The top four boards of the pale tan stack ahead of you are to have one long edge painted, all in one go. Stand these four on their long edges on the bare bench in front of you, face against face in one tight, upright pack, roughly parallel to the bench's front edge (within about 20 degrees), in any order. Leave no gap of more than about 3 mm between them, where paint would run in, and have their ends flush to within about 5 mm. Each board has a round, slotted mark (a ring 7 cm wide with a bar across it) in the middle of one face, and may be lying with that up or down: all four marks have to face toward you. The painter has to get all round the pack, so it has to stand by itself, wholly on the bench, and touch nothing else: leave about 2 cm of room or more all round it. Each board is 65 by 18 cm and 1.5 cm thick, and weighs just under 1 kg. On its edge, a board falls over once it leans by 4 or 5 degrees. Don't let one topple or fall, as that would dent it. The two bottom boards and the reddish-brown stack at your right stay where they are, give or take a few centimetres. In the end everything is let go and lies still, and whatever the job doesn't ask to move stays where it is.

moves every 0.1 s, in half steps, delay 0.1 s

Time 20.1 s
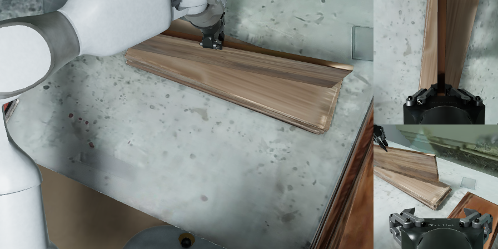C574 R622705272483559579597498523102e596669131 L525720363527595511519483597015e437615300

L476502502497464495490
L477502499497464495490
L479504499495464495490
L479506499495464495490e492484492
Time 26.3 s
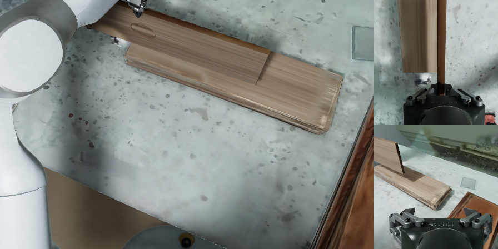C574 R622705272483559579597498523102e596669131 L473709378482598506465499406015e442614300

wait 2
L503502497e500496498
L516506490501504498490e501490496
L534510478501506496490e500482492
L548514462501508494490e499476488
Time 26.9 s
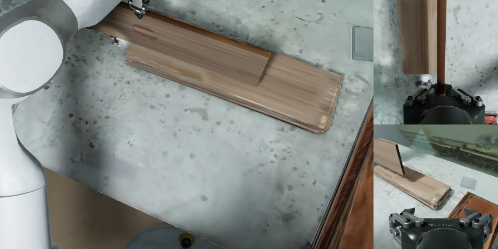C574 R622705272483559579597498523102e596669131 L475710377483598507463500407015e442613299

L555520448500510492490e500470484
L560526432500510492490e499464480
L556532417500508492490e500460475
L551538402498508492490e499456471
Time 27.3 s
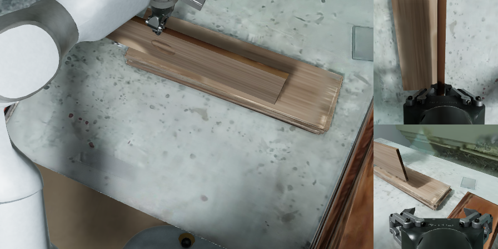C574 R622705272483559579597498523102e596669131 L487715367490599509458504409015e442607296

L539540386497508495490e499456469
L524542375497504497490e498454466
L507542367495502497490e498454464
L488544361494500501490e497454462
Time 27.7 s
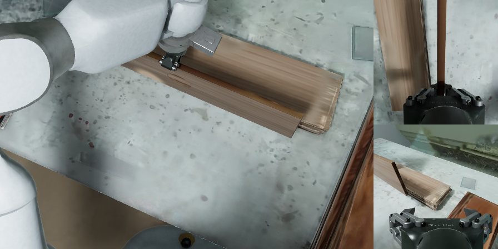C574 R622705272483559579597498523102e596669131 L495722345495600508455506411015e442597289

L467542362497498505490e499456459
L451540364497496507490e497458460
L437534365496494509490e495462460
L426530372496494511490e497464462
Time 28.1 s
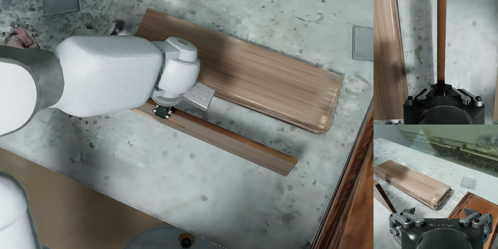C574 R622705272483559579597498523102e596669131 L489730320493600507458504409015e441589282

L423524383498494511490e497468462
L422518395498494511490e496472466
L424514407499494513490e497478472
L434508423498496511490e499484478
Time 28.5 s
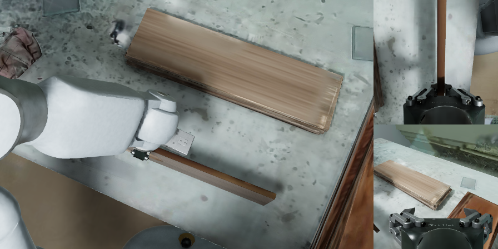C574 R622705272483559579597498523102e596669131 L474734298486599507463501407015e441583274

L450504444500498508490e498488482
L469504466e500494490
L486502483e501498498
L494500493
